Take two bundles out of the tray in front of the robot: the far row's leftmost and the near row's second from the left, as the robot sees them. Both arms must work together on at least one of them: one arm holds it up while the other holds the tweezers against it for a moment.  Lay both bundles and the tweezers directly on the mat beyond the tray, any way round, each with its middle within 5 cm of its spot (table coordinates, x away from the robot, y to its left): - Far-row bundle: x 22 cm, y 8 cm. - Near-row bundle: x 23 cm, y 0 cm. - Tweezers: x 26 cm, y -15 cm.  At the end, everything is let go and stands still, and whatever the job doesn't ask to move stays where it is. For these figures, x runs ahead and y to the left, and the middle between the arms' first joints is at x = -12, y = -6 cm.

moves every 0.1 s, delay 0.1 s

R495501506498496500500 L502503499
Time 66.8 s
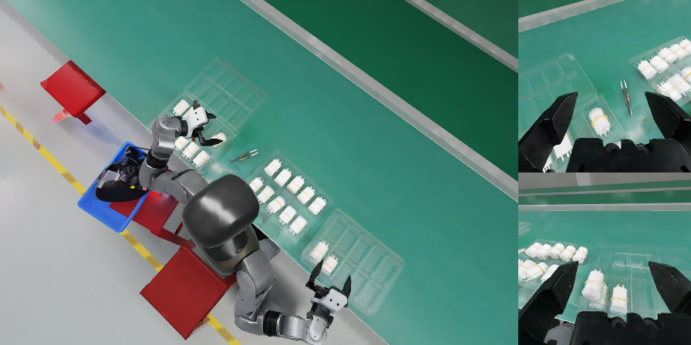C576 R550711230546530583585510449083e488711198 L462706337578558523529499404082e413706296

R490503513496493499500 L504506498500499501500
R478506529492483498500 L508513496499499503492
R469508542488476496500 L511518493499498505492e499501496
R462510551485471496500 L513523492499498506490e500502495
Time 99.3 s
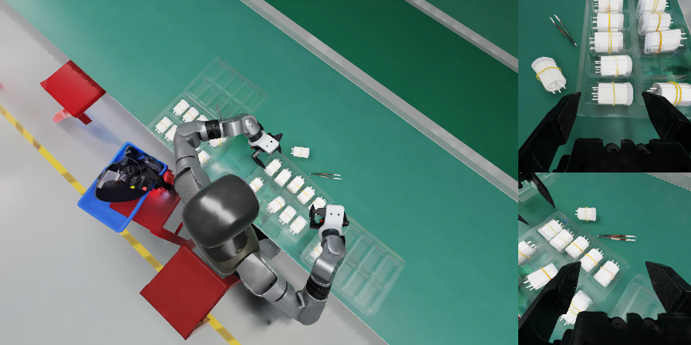C576 R547718275507562578599501490076e527701206 L507732317551571451431500428075e441697326

R500514491495503504500 L499500497
R500514491495503504500 L499500497
R499514491495502504500 L499501497
R499513491495502504500 L499501497
R500513492495502504500 L500501497
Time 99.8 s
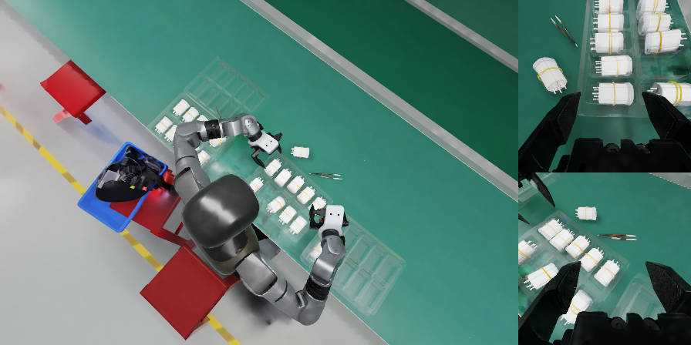C576 R547719275507562578599502490076e527701205 L507732317551571451431500428075e440697326

R500513491495503504500 L500501497
R500513491495503504500 L500500497
R500514491495503504500 L500500497
R500514491495502504500 L500500497
R500514491495502504500 L500500497
R500513491495503504500 L500500497
R501514491494503504500 L500500497
R501514491494503504500 L500500498
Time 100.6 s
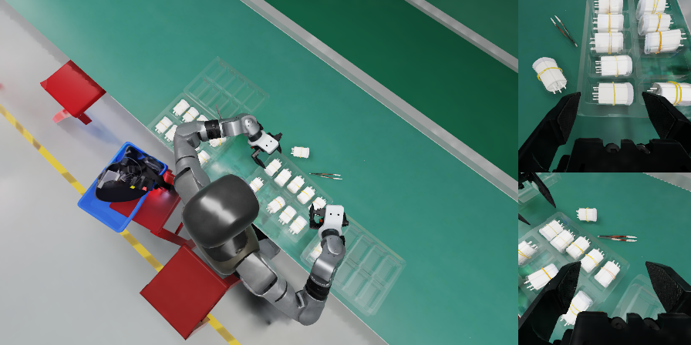C576 R547719275507562579599502490076e526701205 L507732317551571451431500428075e440697326

R500514491495503504500 L500501498
R500515490494503504500
R500514491494503504500
R500513491495502504500
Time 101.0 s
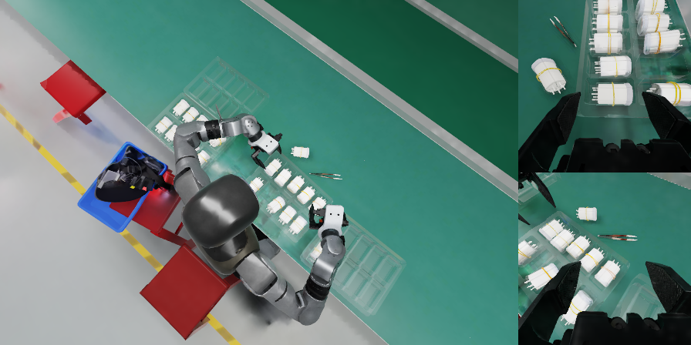C576 R547719275507562578599502490076e526701206 L507732317551570451431499428075e440697326

R500513491495502504500
R500514491495502504500
R501514491494503504500
R501514491494503504500
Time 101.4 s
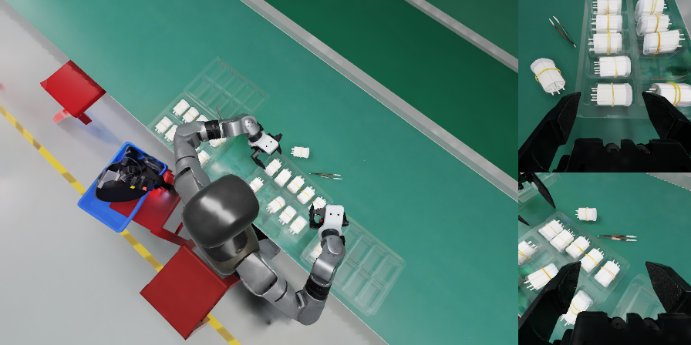C576 R547718276507561579599501490076e527701206 L507733317551570450431499428075e440697326

R501514490494503504500
R500515490494503504500
R500515490494503504500
R500515490494503504500 L501504497
R500514491495502504500 L503509494500501500500
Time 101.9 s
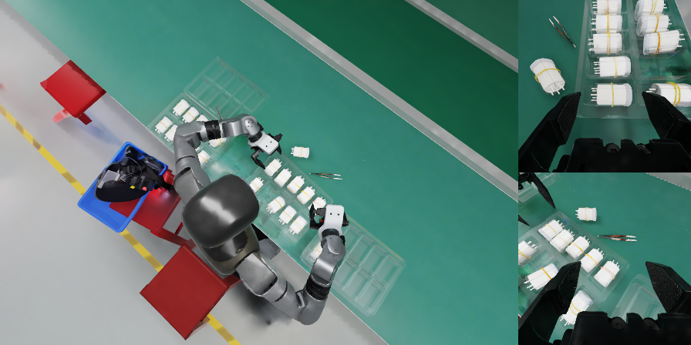C576 R547718276507562578599501490076e527701206 L507733316551570450430499428075e441698326

R500514491495502504500 L504515493
R501511493496502503500 L503519495
R501509494496502503500 L501518499
R501509494496502503500 L500517500
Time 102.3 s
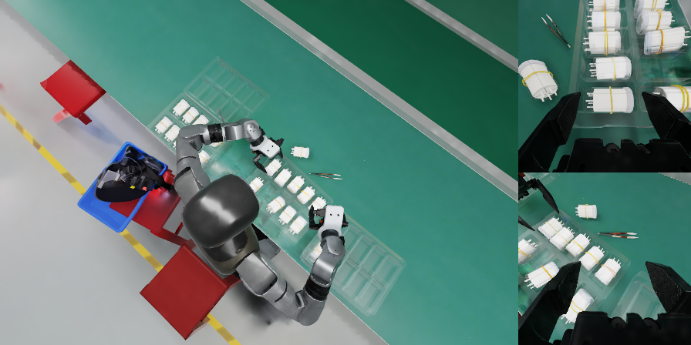C576 R547720275507563578599503489076e526701205 L508738314550570449429499429075e442700325

R500509494496502503500 L499512501
R500509494496502502500 L499509501
R500509494496501503500 L499505501
R500508495497501502500 L500503500
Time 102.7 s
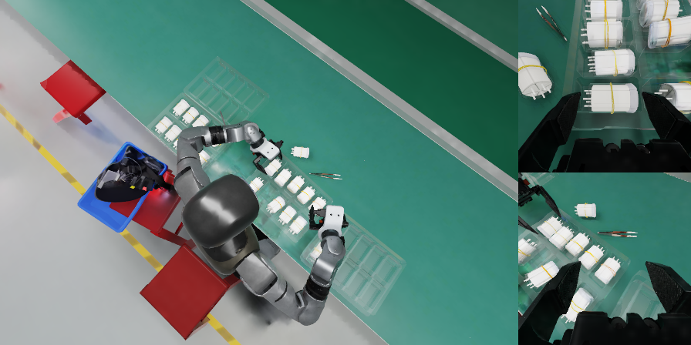C576 R547720275507563577599503489076e526701205 L508741314550570449430499429075e442702324

R500508495497501502500 L499502500501501501460
R501508495497502502500 L499502500501501501460
R500509494497502503500 L499502500500500501471
R500509494497501503500 L500502501500500501478
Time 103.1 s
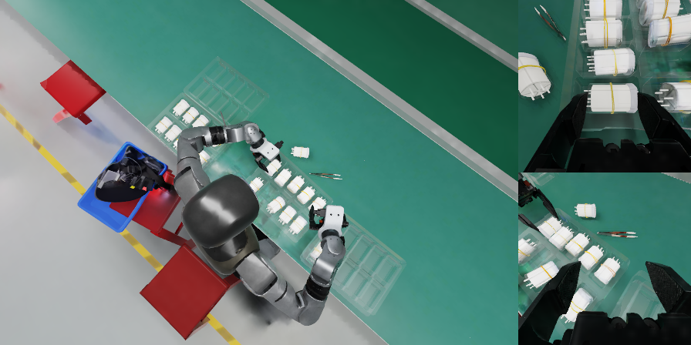C576 R547720275507563577599502489076e526701205 L508741314550570449429499430054e443702324

R500508494497501503500 L500502501500500501479
R501508495497502502500 L499501501500500501479
R501508494496502502500 L499502500
R501508494497502502500
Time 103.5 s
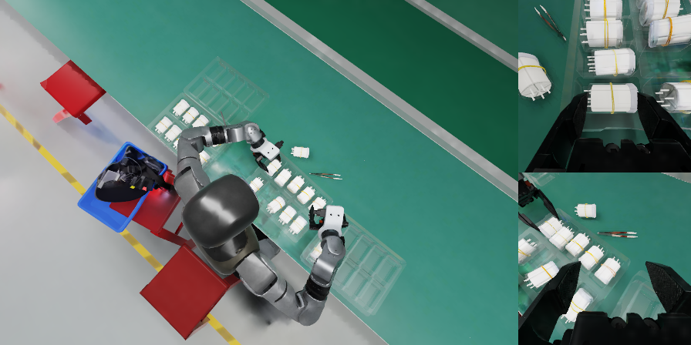C576 R547720275507563577599503489076e526701205 L508741314550570449429499430054e443702324

R500508495497501502500
R500508495497501502500
R500507495497501502500
R500508495497502502500
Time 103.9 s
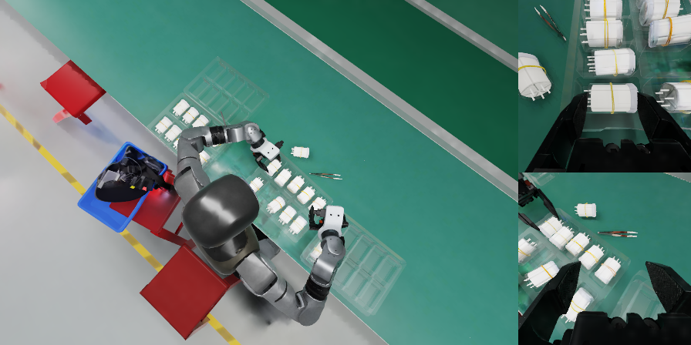C576 R547720275507563577599503489076e526701205 L508741314550570449429499430054e443702324

R501508495497502502500
R500508495497501502500
R500508495497501503500
R500508495497501503500
R501508494497502502500
R501508494497502502500
R500508495497502502500
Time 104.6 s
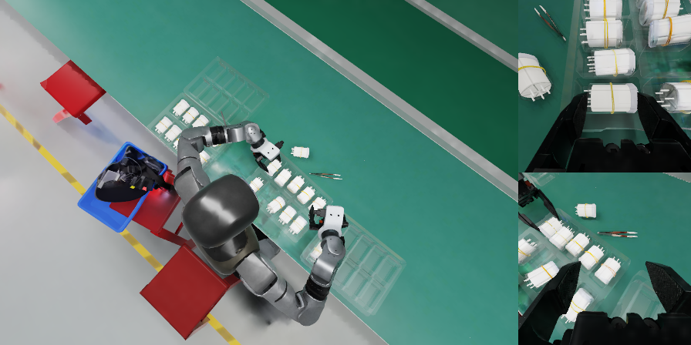C576 R547720275507563577599503489076e526701205 L508741314550570449429499430054e443702324

R500507495497501502500
R500507495497501502500
R500507495497501502500
R501507495497502502500
R501507495497502502500
R501507495497502502500
R501507495497501502500
R501507495497501502500
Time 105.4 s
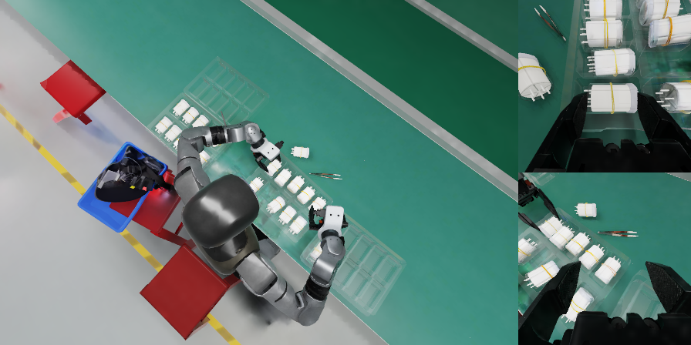C576 R547720275507563577599503489076e526701205 L508741314550570449429499430054e443702324

R501507495497502502500
R501508495497502502500
R501508495497502502500
R500508495497501502500
R500508495497501502500
R500507495497501502500 L500497499
R500508494497502503500 L502493498500498500490
R500508494496502503500 L502481498
R500508494496502502500 L503470498
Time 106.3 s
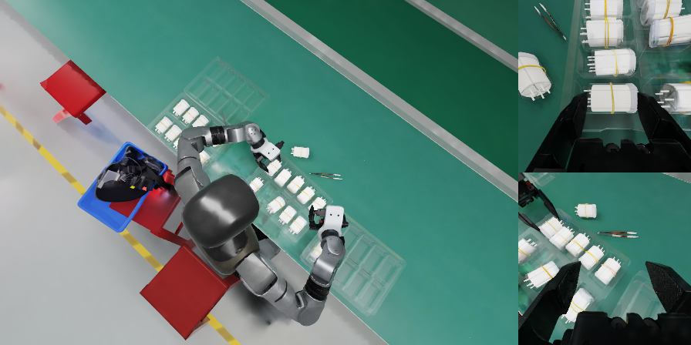C576 R547720275507563577599503489076e526701205 L508741314549572450430498429054e442700325

R500508495497501502500 L504457504500495498490
R500507495497501502500 L505451510500491498490
R501507495497501502500 L505463527499485498490
R501508494497502502500 L506477541499481498490
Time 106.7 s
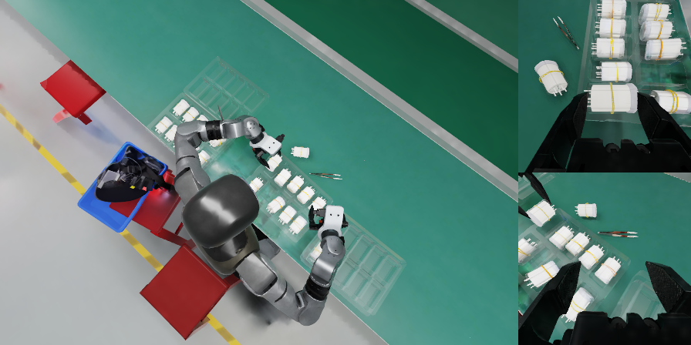C576 R547720275507563577599503489076e526701205 L509728317553572456437498422054e441696327

R501508494497502502500 L506488553499477498490
R501508495497502502500 L506490558500476498490
R501507495497502502500 L506496556501477497490
R501507495497502502500 L505501553501478497490
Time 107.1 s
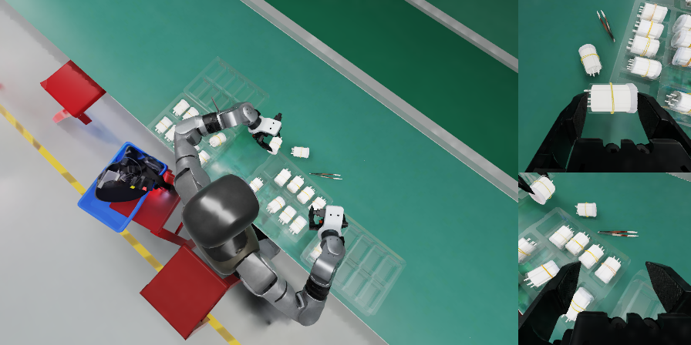C576 R547720275507563577599503489076e526701205 L510727335563572471461497408054e442695328

R500508495497501503500 L504514534501486497490
R500507495497501502500 L504522519502492497490
R501507495497502502500 L504526507502498498490
R501507495497502502500 L503528503e506519492
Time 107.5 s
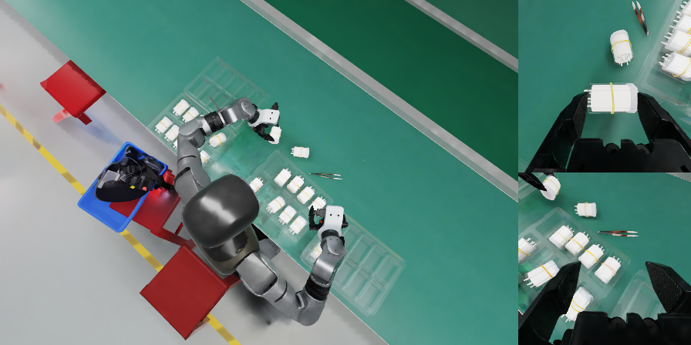C576 R547720274507563577599503489076e526701205 L511735343567572480474497404054e444698327

R500507495497501502500 L503521501e504515493
R500507495497501502500 L502513501502500498490
R501507495497501502500 L502503503503500497490
R501507495497502502500 L502503500
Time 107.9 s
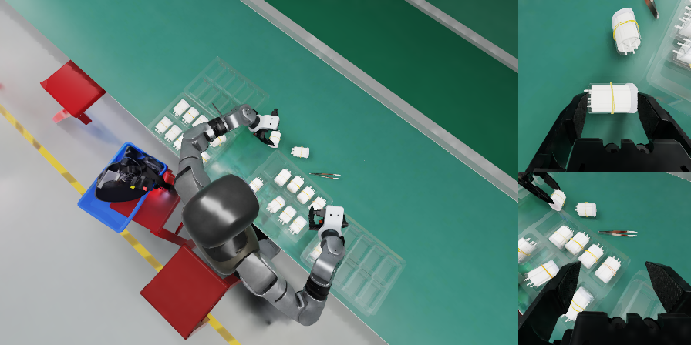C576 R547720274507564577599503489076e526701205 L511742343567571480473499404054e445702325

R501507495497502502500 L501502500
R501508495497502502500
R500508495497501503500 L500502500
R500507495497501502500
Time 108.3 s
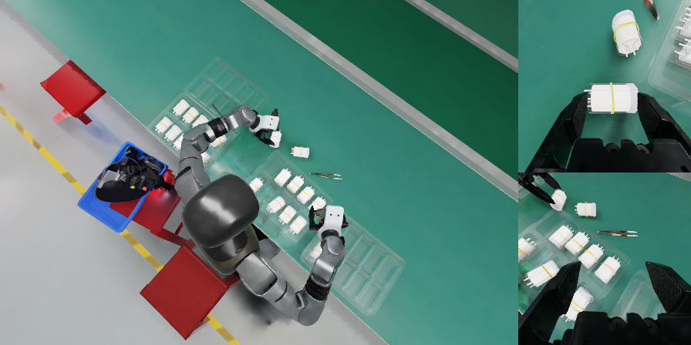C576 R547720274507564577599503489076e526701205 L511742343568571480473499404054e445702324

R500507495497501502500
R501508495497502502500
R501507495497502502500
R501507495497502502500
R500508495497501503500
R500508495498501503500
R500507495498501502500
R501508495497502502500
R500508495497502502500
R500508495497502502500
